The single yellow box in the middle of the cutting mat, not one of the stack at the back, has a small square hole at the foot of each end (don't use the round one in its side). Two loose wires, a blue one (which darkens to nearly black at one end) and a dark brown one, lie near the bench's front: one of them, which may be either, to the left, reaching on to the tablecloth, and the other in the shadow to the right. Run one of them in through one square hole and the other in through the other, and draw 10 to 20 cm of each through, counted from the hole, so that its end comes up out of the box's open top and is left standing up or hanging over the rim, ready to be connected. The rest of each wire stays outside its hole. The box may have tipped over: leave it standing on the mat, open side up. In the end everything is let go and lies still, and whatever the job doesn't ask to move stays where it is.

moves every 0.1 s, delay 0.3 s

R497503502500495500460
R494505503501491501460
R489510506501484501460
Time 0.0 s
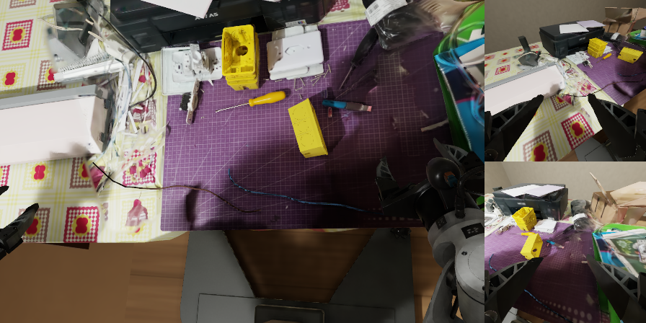C568 R521673305481558579598502522082e506659183 L349671296537557574588502453083e373657190

R485513508502478502474
R484515509502476502487
R485517509501476502500
R484516509501475501500
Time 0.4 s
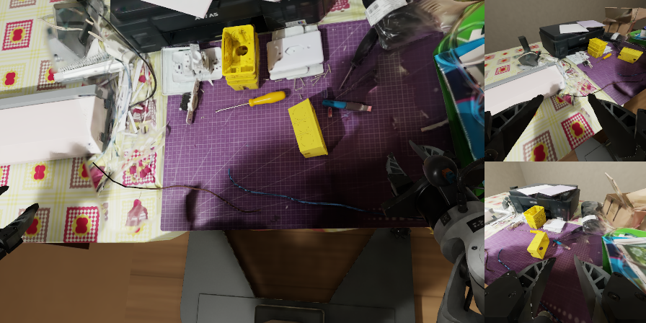C568 R517676306466556575592503539033e512658185 L349671296537557574588502453083e373657190

R485516509502476501500
R484515509502476502500
R484515509501476502500e532488541
R485514510502475502500e531484546
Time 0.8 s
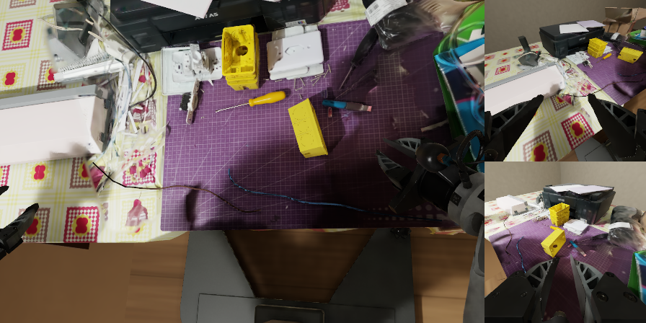C568 R510682309440553560572503569025e526656195 L349671296537557574588502453083e373657190

R486517509501475501500
R485517510501477501500
R484515511502479501500
R484514510502482501500e502489547
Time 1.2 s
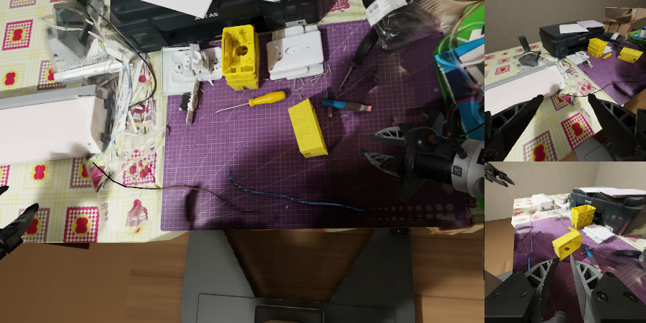C568 R503688312421549537543502590025e537652211 L349671296537557574588502453083e373657190

R484514509501484501500e504484544
R490513506500487500500
R491510505500489500500
R494506504500493500500
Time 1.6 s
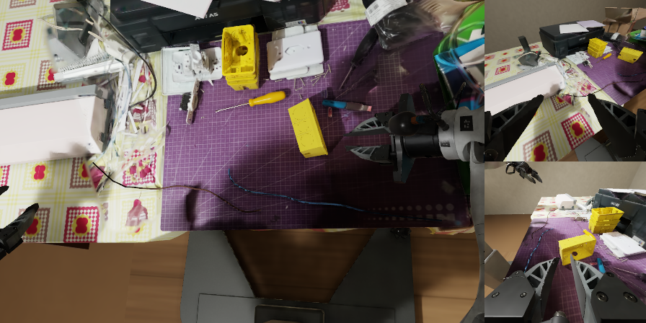C568 R496694316413547514515499599025e538650230 L349671296537557574588502453083e373657190

R497505502500496499500
R500502501
hold
hold
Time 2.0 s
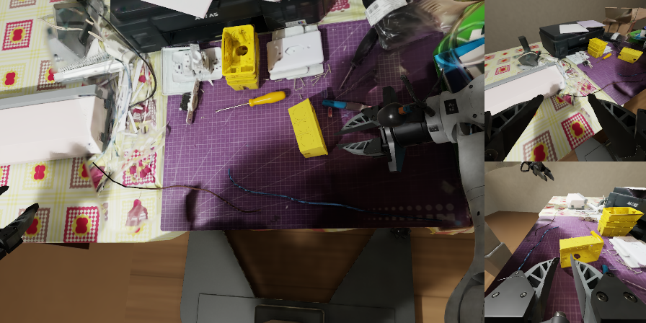C568 R493697318411546502502499600025e539645241 L349671296537557574588502453083e373657190

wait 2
R496503498500497501500
R493506496500494501500
R489510494500491500500
R485512494500490500500
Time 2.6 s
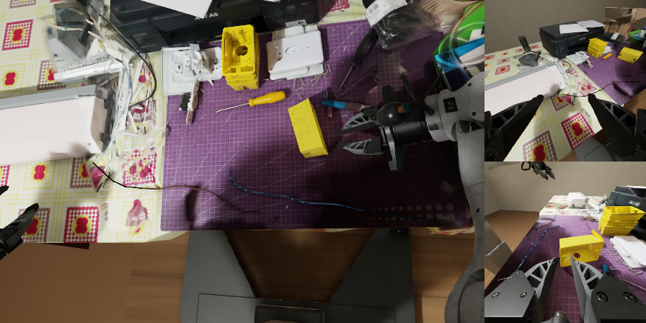C568 R493698318411546501500498600025e539644243 L349671296537557574588502453083e373657190

R484512495500494500500
R485510497
R490506498
R492504497e504494502
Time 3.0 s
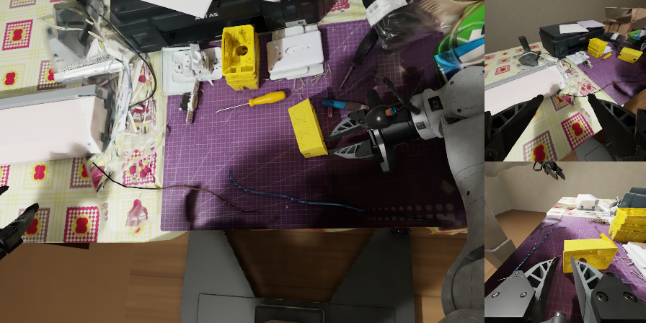C568 R487701316411545492489498599025e538641249 L349671296537557574588502453083e373657190

R497503498e505493502
R502503498
R501500500
hold
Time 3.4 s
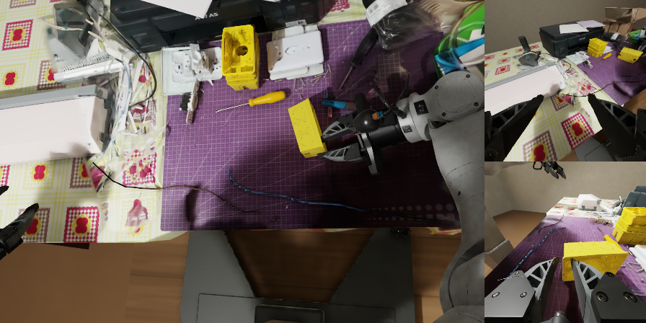C568 R483703315411544491489498599025e538641250 L349671296537557574588502453083e373657190

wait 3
R500500500500500500475
R500500500500500500475
R500500500500500500488
hold
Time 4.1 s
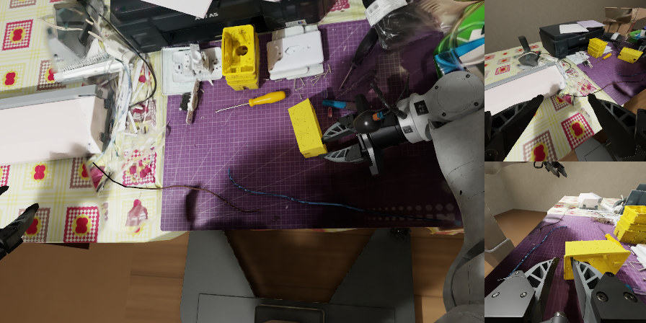C568 R484704315411545491488498599019e538640250 L349671296537557574588502453083e373657190

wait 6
R500497500
R499494500500501499499
R492489500496508495499
R485488496493514491499
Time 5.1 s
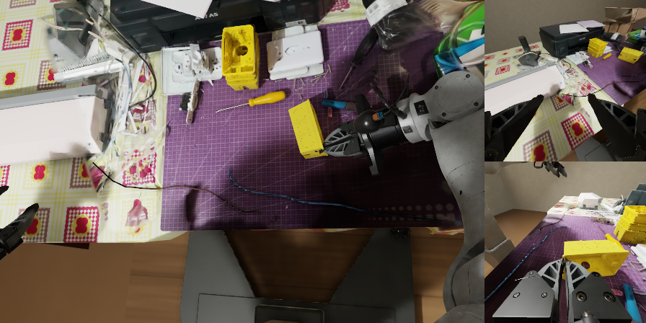C568 R484704315411545491488498599002e538640250 L349671296537557574588502453083e373657190

R479487491491516489499e530482472
R476486491490517489499e524482477
R475488491490517489499
R474490493491517489499
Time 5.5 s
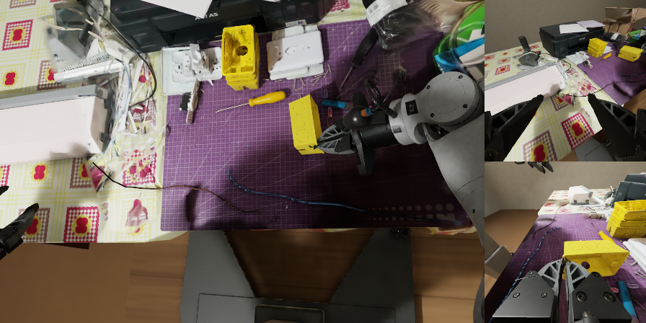C568 R480699316415553501505506600002e546636243 L349671296537557574588502453083e373657190

R475490495491518488499
R475490497490518488499
R477492498492515491499
R478493499494513493499
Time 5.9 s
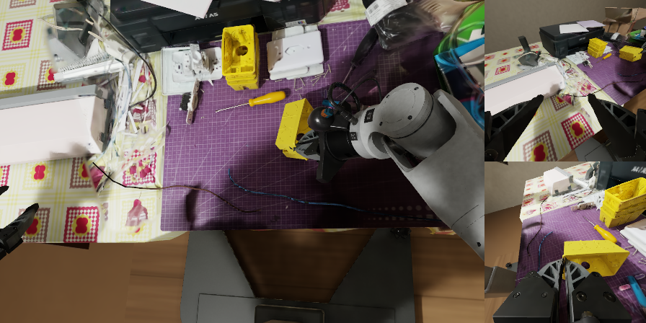C568 R472696315428568514535518592002e551632237 L349671296537557574588502453083e373657190

R484496500494511494499
R485496500495509495499
R487497502496510494499
R487497501495510493499
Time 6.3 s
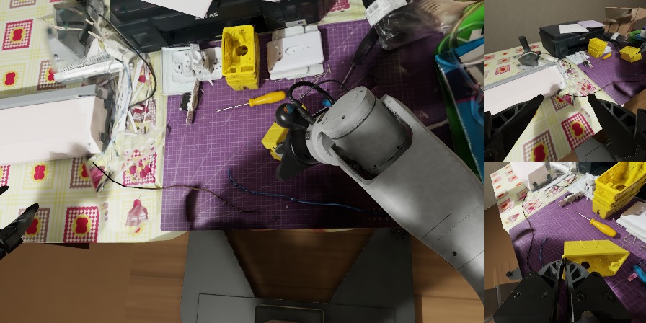C568 R464694315443580520557522579002e549635238 L349671296537557574588502453083e373657190

R489499503495511492499
R487500504494511491499
R484500503494512491499e480497530
R485500505494513491499
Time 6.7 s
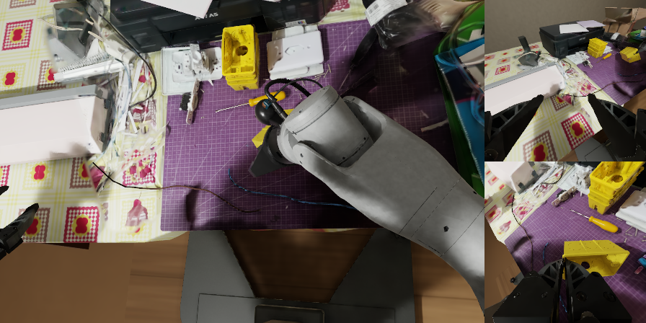C568 R460693315452585521570523568002e547633245 L349671296537557574588502453083e373657190

R484502505492515490499
R482502506491517489499
R482504507491518488499e461483541
R483506508491519488499e458479539
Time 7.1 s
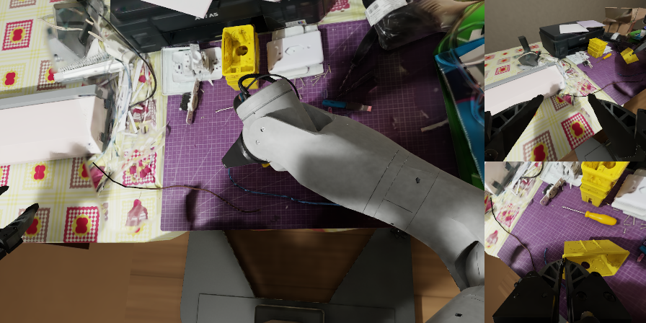C568 R454694317469593519586518548002e539630259 L349671296537557574588502453083e373657190

R487508511491519486499
R486510510490520487499
R486513509490520487499
R487515508490520487499e444486518
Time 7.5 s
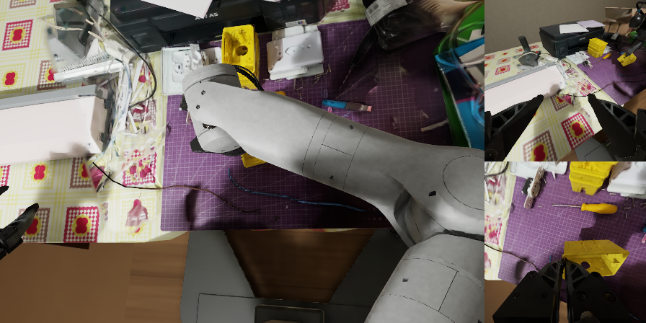C568 R447696319489599510597508521002e523626273 L349671296537557574588502453083e373657190

R490514506492516490499e455484513
R496511509496511492499
R499508505498506496499
R499505501
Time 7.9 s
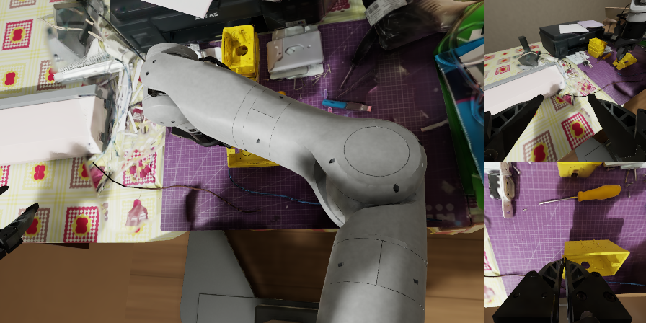C568 R441701321507600495600493494002e503623282 L349671296537557574588502453083e373657190

R500504499e500494502
R499502498e500493502
R500502499
R499502499
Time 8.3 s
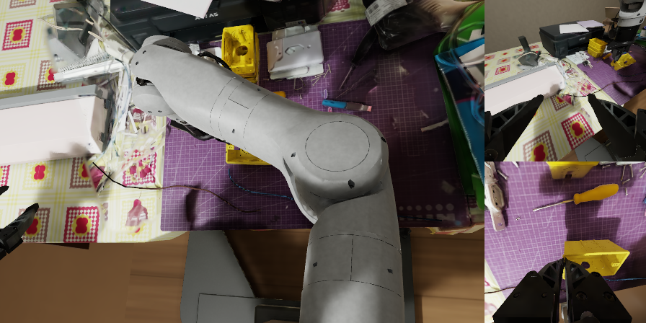C568 R441704323512599492598487486002e495621283 L349671296537557574588502453083e373657190

R499502498
R499501498
R500501499
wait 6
R499501499500500500523
R499501499500500500523
R500498500500500500516
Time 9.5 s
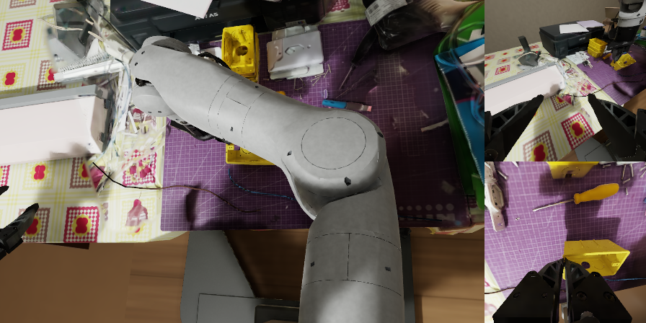C568 R441704323512599492598487486002e495620284 L349671296537557574588502453083e373657190

R499496501
R498481500504495502500e513484505
R497466500508491504500e524475506
R500470492513485506500
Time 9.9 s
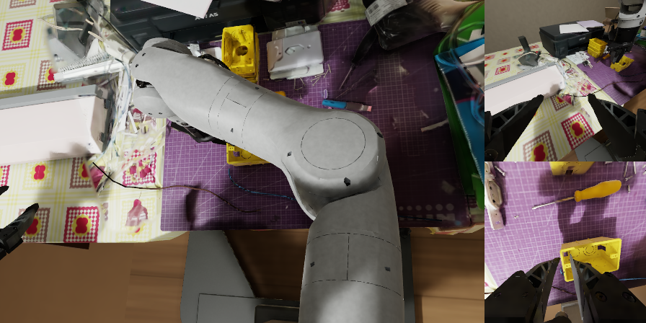C568 R441705323512599491598487486024e495620284 L349671296537557574588502453083e373657190

R503483481516481507500
R505493471515479507500
R503496469515479508500e541487490
R503501472515479508500e537490488
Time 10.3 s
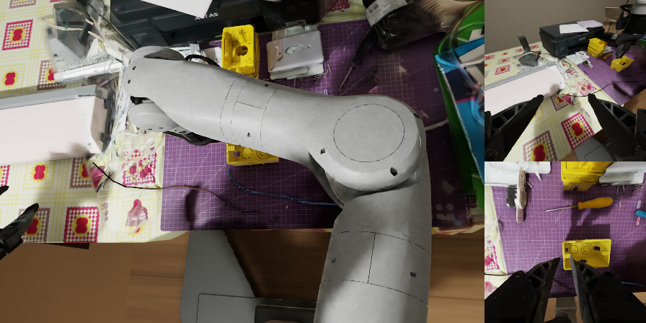C568 R440696321506600506600494500024e506613284 L349671296537557574588502453083e373657190

R505505476516479507500
R504509477515480507500
R504513475514480507500
R504512478512482506500
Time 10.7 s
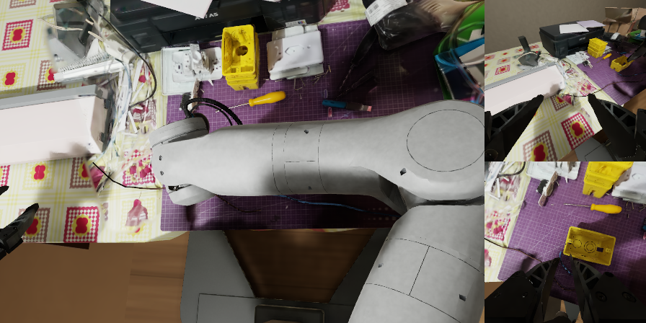C568 R441695311490595529596501529024e523611279 L349671296537557574588502453083e373657190

R505512479510485505500
R503508486507490504500e517507485
R503506490504494502500e512507489
R501502496502498501500
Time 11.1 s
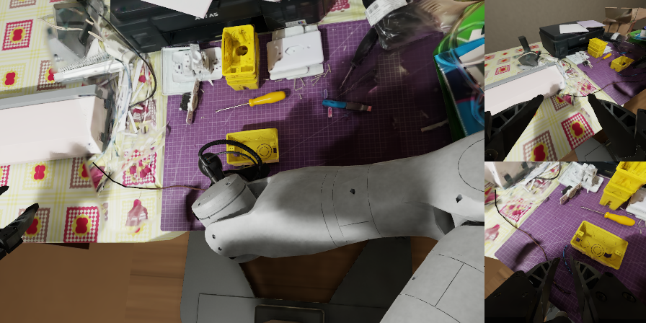C568 R442699304473587542585501552024e533613272 L349671296537557574588502453083e373657190

hold
hold
R501499501
R501499501
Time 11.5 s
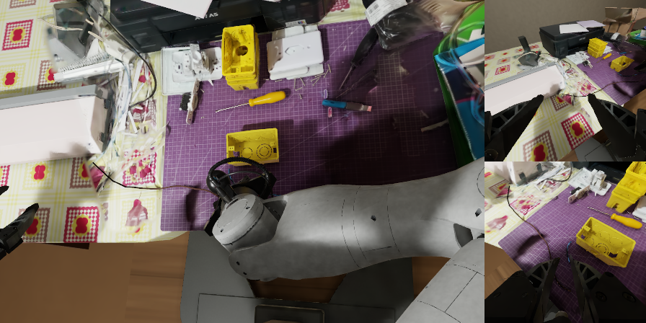C568 R442701300465582545579500561024e538615268 L349671296537557574588502453083e373657190

R500499501
R500499501
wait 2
R498504505
R496508509
R494518511
R493525512
R495524509500501500500
R497520506
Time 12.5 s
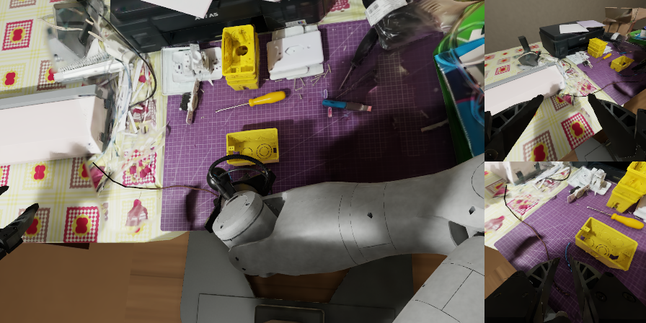C568 R441703302465582546579500561024e536616269 L349671296537557574588502453083e373657190

R498514502
R500510500e499509497
R500506499e501507496
R500504499
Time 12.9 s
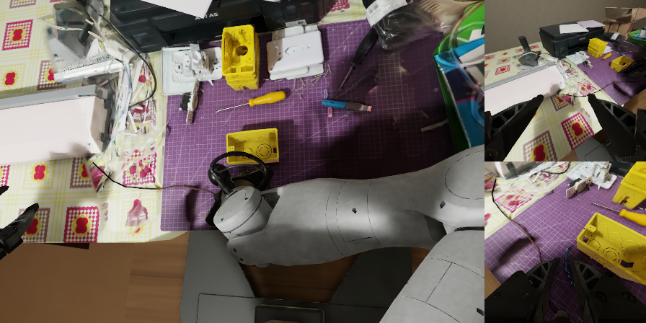C568 R440711306465582546580500560024e533620270 L349671296537557574588502453083e373657190

R500502501
R501502500
R501502500
R501502500
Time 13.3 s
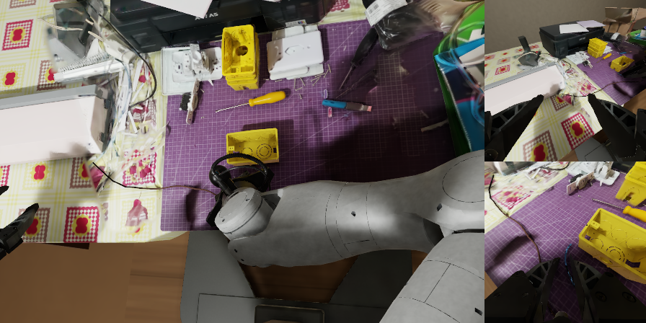C568 R439713305465582546580500560024e532622270 L349671296537557574588502453083e373657190

R501502500
R501502499
R501502499
R501502499
R501502499
R501502499
R501502499
R501502499
R501502499
R501501499499500500476
R501501500499500500476
R502501501500500499488
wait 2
